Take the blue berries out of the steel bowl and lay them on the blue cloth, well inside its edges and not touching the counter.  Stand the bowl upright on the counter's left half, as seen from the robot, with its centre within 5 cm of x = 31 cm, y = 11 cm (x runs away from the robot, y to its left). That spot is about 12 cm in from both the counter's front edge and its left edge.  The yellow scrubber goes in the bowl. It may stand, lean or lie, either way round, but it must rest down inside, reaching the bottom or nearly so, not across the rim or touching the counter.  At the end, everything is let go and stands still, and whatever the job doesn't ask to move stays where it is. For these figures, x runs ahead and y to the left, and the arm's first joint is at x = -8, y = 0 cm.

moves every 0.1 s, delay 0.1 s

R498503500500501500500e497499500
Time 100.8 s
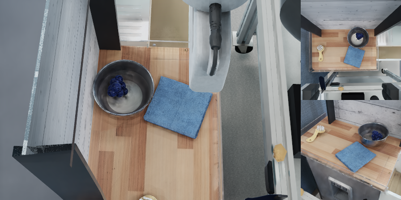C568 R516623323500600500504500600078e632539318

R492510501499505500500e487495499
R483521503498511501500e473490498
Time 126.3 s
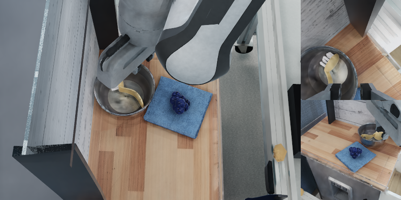C568 R496685345493599492566511575023e565543339

R503499502
R502499501
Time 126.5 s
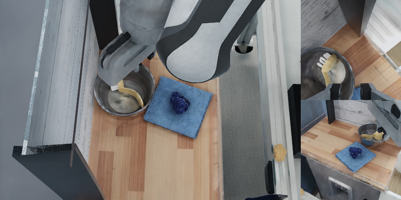C568 R497685345494599492567510573023e565543339

hold
hold
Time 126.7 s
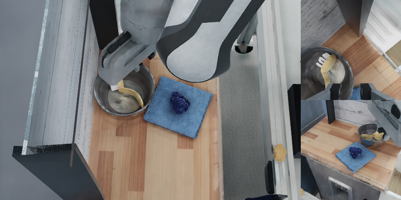C568 R497685345494599492567510573023e565543339

R500507499
R500513499
R499517499501500501500
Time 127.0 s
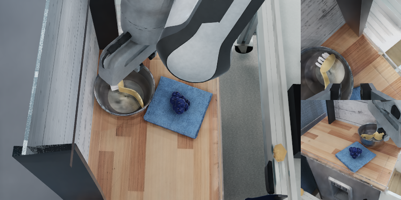C568 R497686345494599492567510573023e564544339

R499514500
R499509499
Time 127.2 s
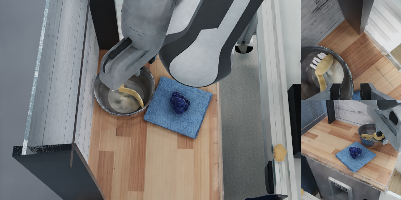C568 R497690345493599492567510573023e561546341

R499507499
R499507500
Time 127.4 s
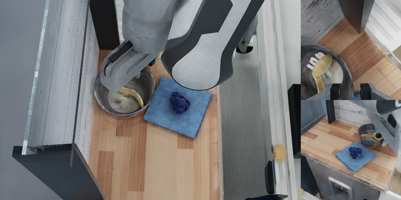C568 R497691345493599492567510573023e560547341

R499508500
R499508500
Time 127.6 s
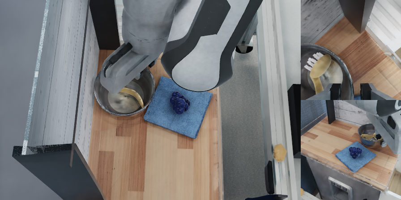C568 R497692345493599492567510573023e558547341

R499507500
R499504500500500500476
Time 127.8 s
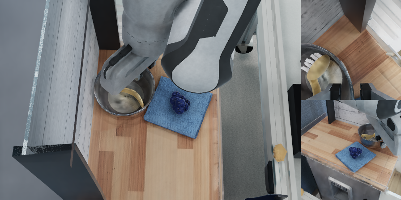C568 R497694345493599492567510573023e557548342

R499501500500500500476
R499500500500500500491
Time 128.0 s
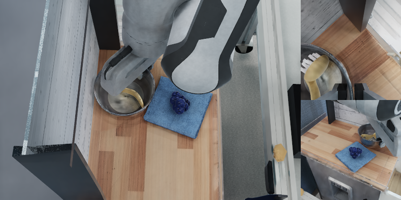C568 R496694345493599492567510573003e557549342

hold
hold
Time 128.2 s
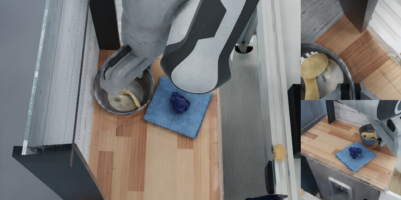C568 R496694345493599492567510573003e557549342

hold
hold
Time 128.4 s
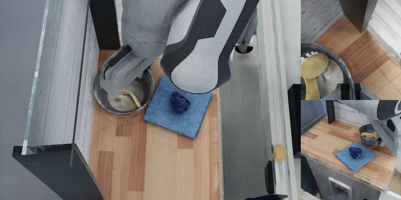C568 R496694345493599492567510573003e557549342

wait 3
R502490494
R504480488
R509477476
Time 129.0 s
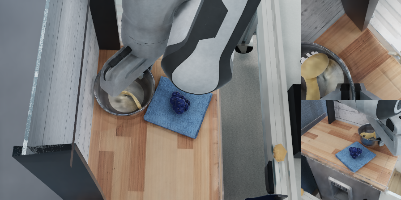C568 R497692342493599492567510573002e559547340

R511484469
R511492468
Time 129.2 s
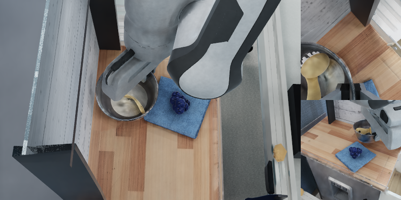C568 R499688338494600492567510574002e562544337

R509495470
R510495471
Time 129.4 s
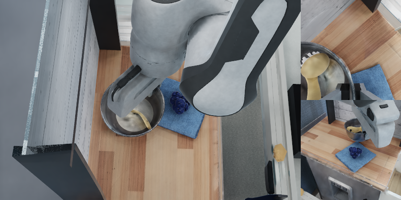C568 R501687331494599492567510573002e563543334

R510497469
R509500469
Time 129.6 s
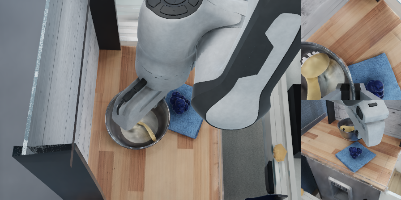C568 R504687325494599492567510574002e564542331

R509502471
R509504473
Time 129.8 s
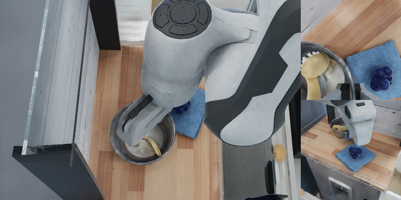C568 R507688316494599492567510573002e564541327

R505502484
R502504490
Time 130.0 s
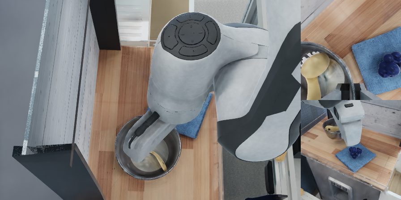C568 R508688312494599492567510573002e563541325

R502506491
R503507487
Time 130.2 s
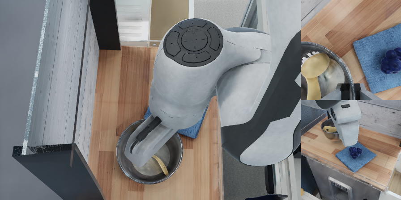C568 R509689311494600492567510573002e562542324

R502504489
R501502495
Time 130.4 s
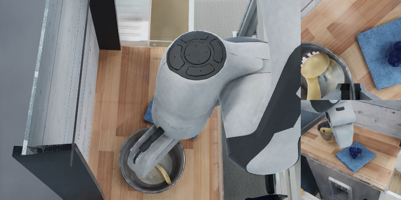C568 R510691308494600492567510573002e560543323

R500504497
R500506497
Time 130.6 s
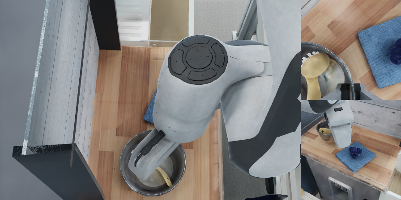C568 R510691307494600492567510573002e559543322

R500506498
R499505498
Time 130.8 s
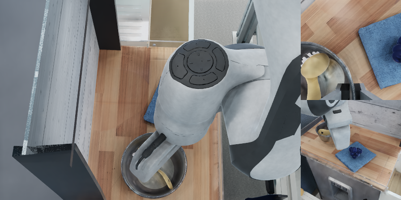C568 R510693306494600492567510573002e558544321

R499504498
R499502498
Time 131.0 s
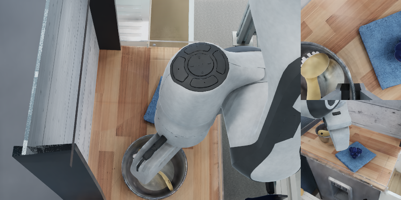C568 R511694306494600492567510573002e557545321

hold
hold
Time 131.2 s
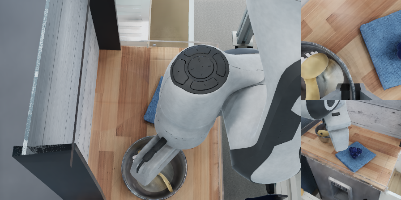C568 R511694305494599492567510573002e556545320

hold
hold
R499500501500500501520
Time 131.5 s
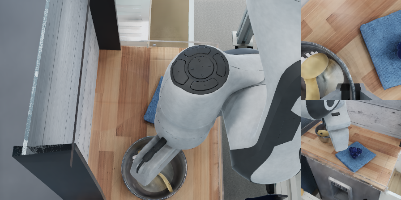C568 R511694305493599492567510573002e556545320

R499499501500500501520
R501488501500500500516
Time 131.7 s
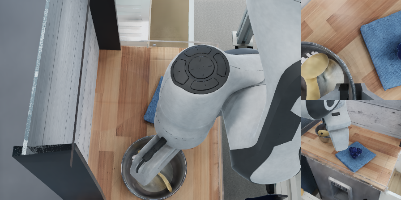C568 R510694305493599492567510573014e556545320

R502476502
R507461502500500500540
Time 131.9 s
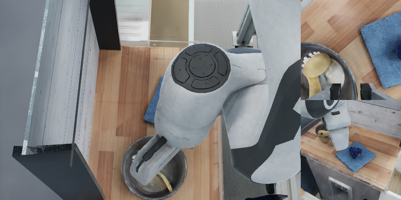C568 R510690305493599492567511573019e562542321

R512457501500500500540
R518456497500500500540e575478451
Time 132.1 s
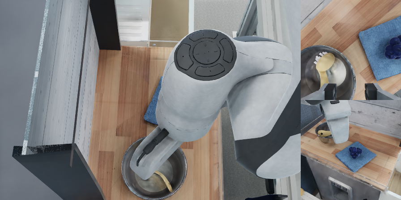C568 R511684306492599492567511573046e569539321

R520452496500500500521e591485432
R517462495500499500509e574491443
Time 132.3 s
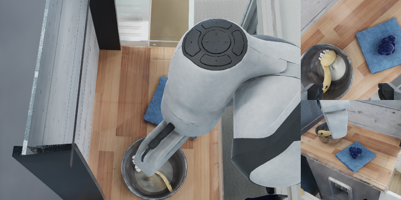C568 R513678306493599492568510573072e579536315

R512477495e548497464
R504495498
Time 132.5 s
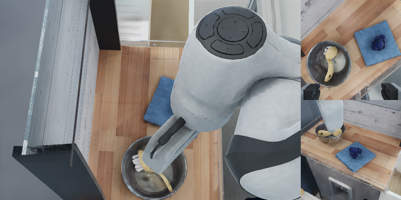C568 R517669304492599493567511574076e593534305

R499506504
R498502504
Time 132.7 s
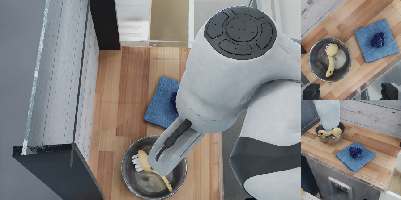C568 R517671305493599492567511573076e595534304

hold
hold
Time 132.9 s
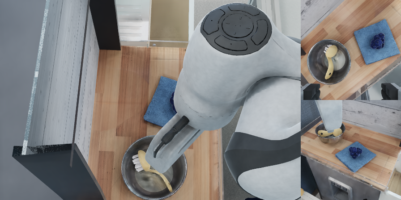C568 R517671305492599492567511574076e594534305

hold
hold
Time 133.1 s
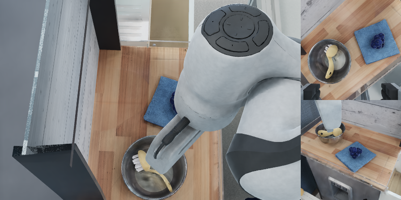C568 R517670305493599492567511574076e594534304

hold
hold
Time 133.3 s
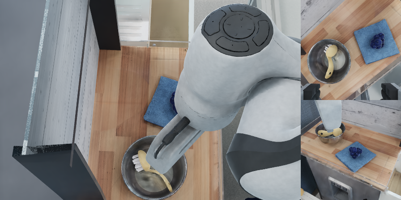C568 R517670305493599492567511574076e594534304

hold
hold
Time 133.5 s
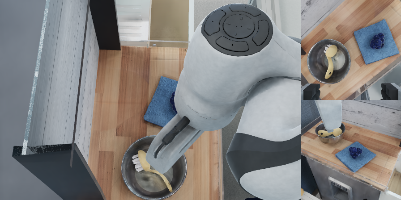C568 R517670305493599492567511574076e594534304

hold
hold
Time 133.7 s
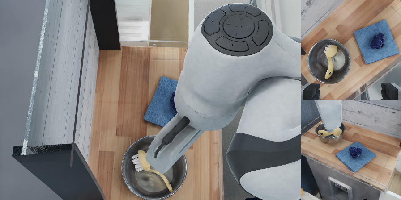C568 R517670305493599492567511574076e594534304

hold
hold
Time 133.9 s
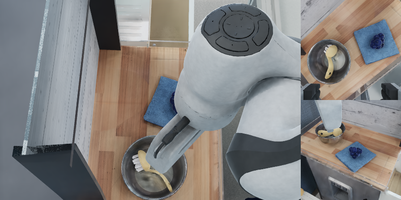C568 R517670305493599492567511574076e594534304

hold
hold
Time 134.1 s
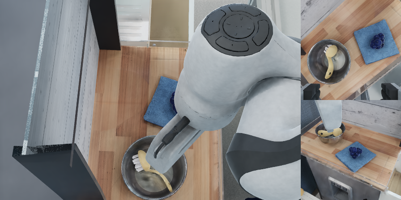C568 R517670305493599492567511574076e594534304

hold
hold
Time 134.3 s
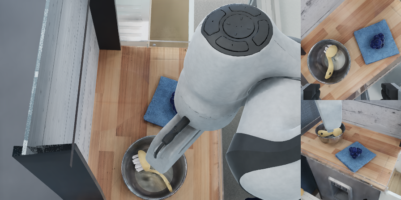C568 R517670305493599492567511574076e594534304

done
